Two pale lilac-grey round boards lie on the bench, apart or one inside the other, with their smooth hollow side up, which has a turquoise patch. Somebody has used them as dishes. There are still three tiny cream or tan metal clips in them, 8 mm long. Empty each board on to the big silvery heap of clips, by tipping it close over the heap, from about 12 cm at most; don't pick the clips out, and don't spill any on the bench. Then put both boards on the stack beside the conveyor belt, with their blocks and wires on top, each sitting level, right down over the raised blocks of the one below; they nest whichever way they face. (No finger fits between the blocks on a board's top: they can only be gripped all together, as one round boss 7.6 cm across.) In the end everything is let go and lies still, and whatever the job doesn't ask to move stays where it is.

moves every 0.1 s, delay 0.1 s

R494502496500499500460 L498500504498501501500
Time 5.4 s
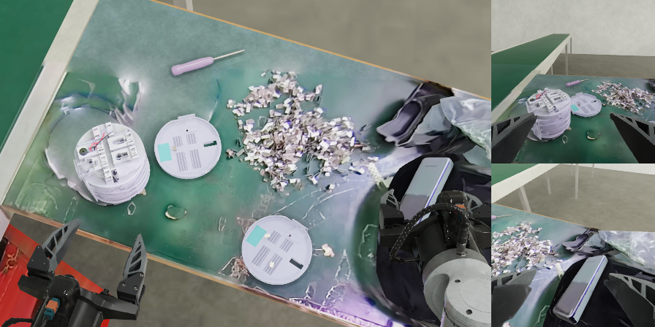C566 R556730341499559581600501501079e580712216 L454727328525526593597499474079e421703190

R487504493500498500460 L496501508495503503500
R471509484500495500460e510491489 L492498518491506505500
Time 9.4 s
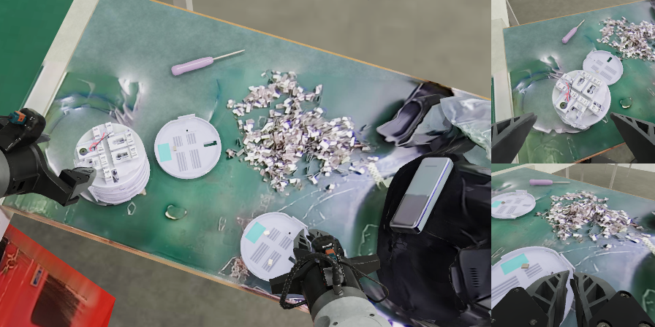C566 R520754337482558579597499523008e575715221 L439729355538579548579498439079e379683254

R511476538505496494493 L497501501
R516479551506495491493
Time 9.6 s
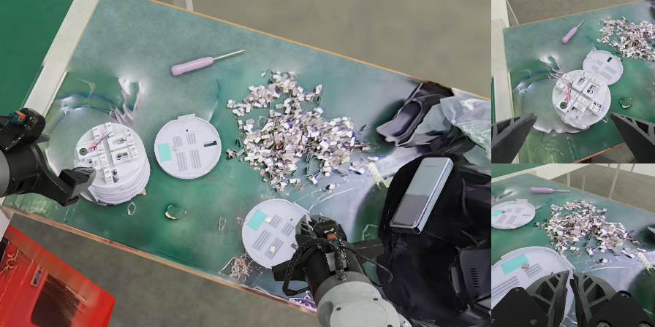C566 R522749344482556581597495526008e576715226 L438730356537580548579500439079e378682254

R516482558506493489493
R519482562506493489493 Le493480503
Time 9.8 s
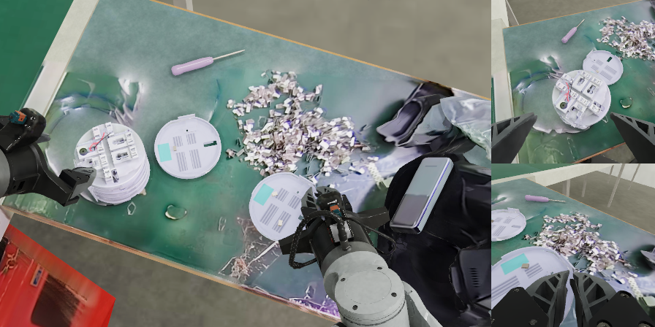C566 R524747355481554582594487530008e577713235 L438730356537580548579500439079e378680254

R519481562507494489493 Le492478504
R517482557508494487493 L497501500
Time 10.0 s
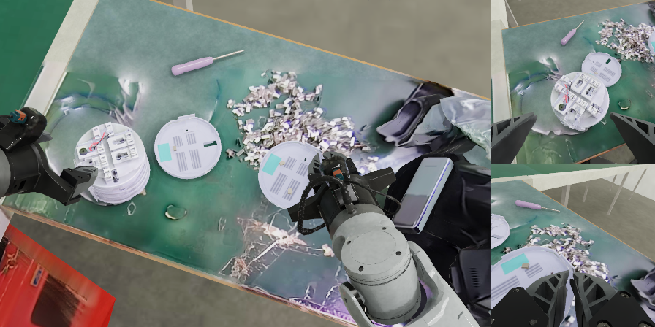C566 R526744364481553583592480533008e578711243 L439729356537579548579499439079e377678255

R513482553508492487493
R507483540510490482493
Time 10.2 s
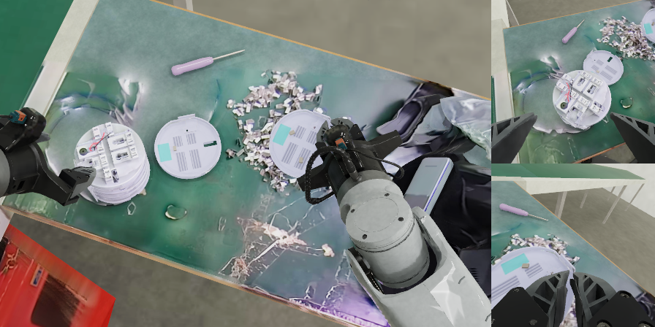C566 R529741378481549585587468538008e578706253 L438729356537580548579500439079e377677255

R503484528512489478493 Le495484502
R495488515513487475493 Le495483503
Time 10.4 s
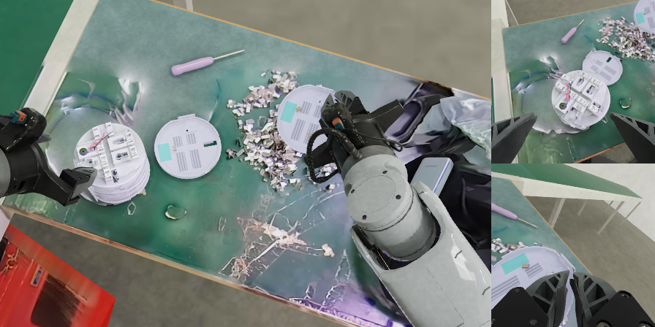C566 R529737384481543588577451541008e579702258 L439729356538579548579499439079e376675255

R495488510515486472493 L497501500
R492489506515486472493
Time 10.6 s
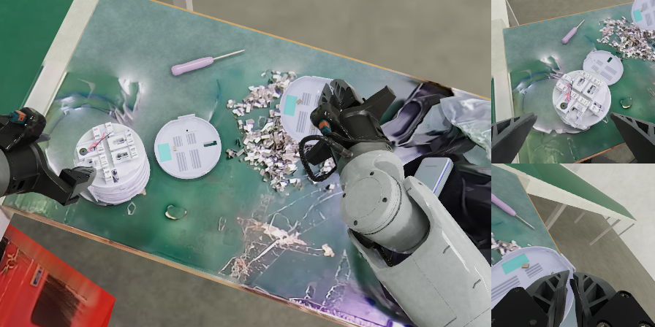C566 R528734386480536591561432541008e581699260 L438730356537580548579500439079e376674256

R493490505515487472493
R489492500516487471493
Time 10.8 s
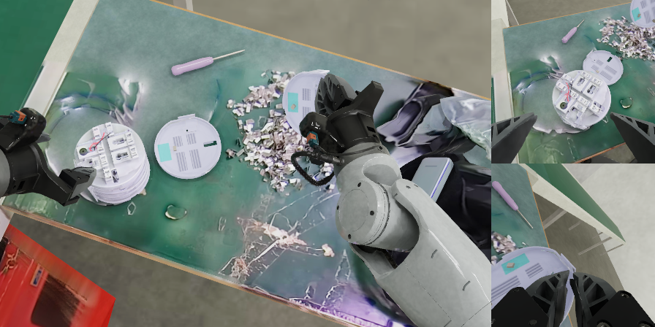C566 R526732387477529593542417536008e582697262 L438730356537580548579500439079e376673256

R487494496516488471493 Le497489502
R482497489515489472493 Le497489502
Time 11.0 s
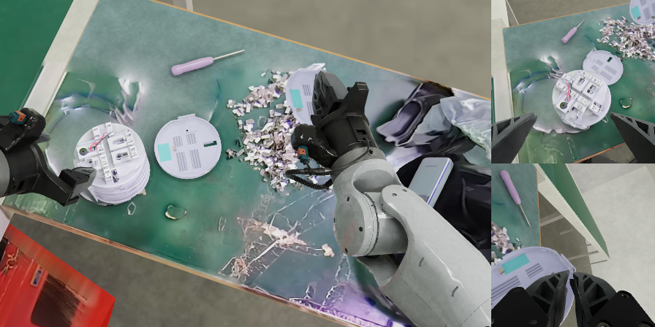C566 R523730387474522594519406527008e583695263 L438730356537579548579499439079e375672256

R481497486516490472493
R479499484517490473493
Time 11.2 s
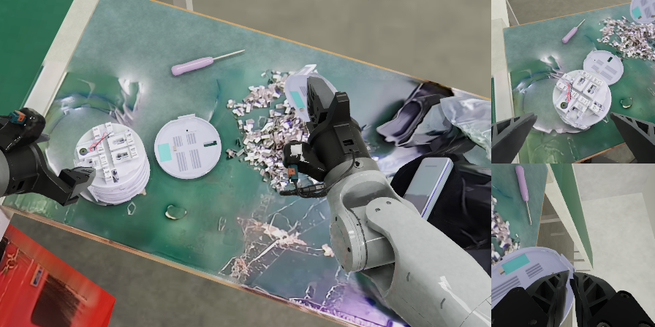C566 R520729384471515595498401515008e583694264 L438730356537580548579500439079e375671256

R480500484516491473493
R482502484515492473493
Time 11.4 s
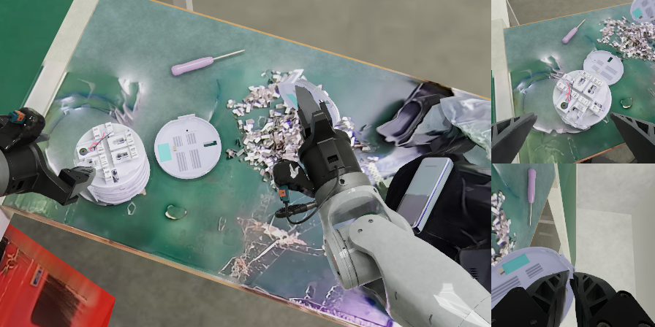C566 R515729380467508594477403501008e584693265 L438730356537580548579500439079e375671256

R484501484514492474493
R487502485513493475493 Le498492502
